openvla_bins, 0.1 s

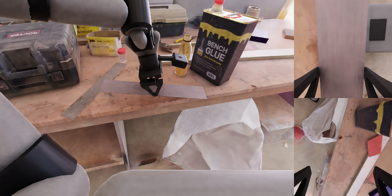R 448 -236 341, -20 61 76, -48 -74 47, 89. L 27 -39 504, 21 67 71, -3 73 -68, 64. Base. Camera 399, 0 -70 -71

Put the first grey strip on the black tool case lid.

128 128 128 128 128 128 252 118 119 122 131 115 126 66 128 128 128
